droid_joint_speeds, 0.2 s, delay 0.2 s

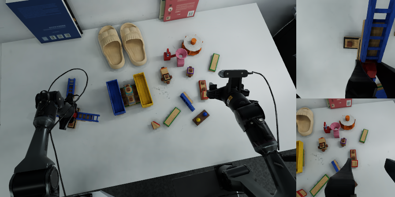R joints 3 68 -52 -13 35 21, 331 -309 216, 67 -12 -74, -17 -99 1, 67. L joints -2 106 -79 0 66 -75, 360 286 81, 0 0 -100, 95 -32 0, 31. Camera 118 13 930, 29 -6 -96, -19 -98 0

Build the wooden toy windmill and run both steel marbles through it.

[0.00, 0.00, 0.00, 0.00, 0.00, 0.00, 0.32, 0.06, 0.04, 0.00, 0.00, -0.03, 0.08, 0.82]
